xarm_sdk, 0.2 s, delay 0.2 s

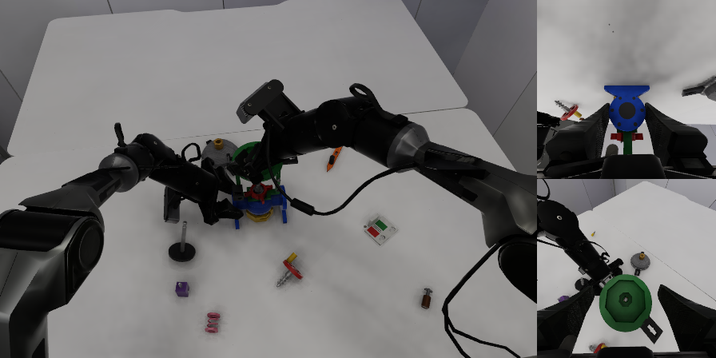R 451 21 199, 48 52 -71, 73 -68 0, 99. L 445 68 44, 2 -64 -76, 100 4 0, 52. Camera 14 44 688, 60 -6 -80, -10 -99 0
right.set_servo_cartesian([450.8, 21.4, 198.5, -179.8, -44.7, 47.1])
right.set_gripper_position(841)
left.set_servo_cartesian([445.1, 68.3, 44.5, -179.9, 40.1, 92.2])
left.set_gripper_position(442)

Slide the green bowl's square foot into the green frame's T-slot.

right.set_servo_cartesian([445.5, -18.9, 205.8, -179.3, -43.4, 43.5])
right.set_gripper_position(850)
left.set_servo_cartesian([444.8, 68.1, 44.5, -179.9, 40.1, 92.1])
left.set_gripper_position(579)
